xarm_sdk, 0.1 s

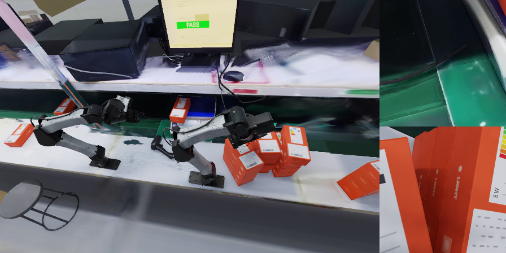R 113 -509 293, 50 -25 -83, 32 -83 45, 98. L 227 111 259, 80 -21 -56, -22 -97 5, 98. Camera -341 -395 905, 60 20 -77, 20 -98 -10
right.set_servo_cartesian([112.9, -508.7, 293.3, 151.6, -19.7, 31.6])
right.set_gripper_position(846)
left.set_servo_cartesian([227.4, 111.4, 258.6, 174.5, -55.6, -8.2])
left.set_gripper_position(847)

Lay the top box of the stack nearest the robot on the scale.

right.set_servo_cartesian([100.5, -493.3, 279.6, 153.6, -13.7, 34.5])
right.set_gripper_position(850)
left.set_servo_cartesian([215.9, 129.6, 239.6, 179.7, -53.6, -15.9])
left.set_gripper_position(850)
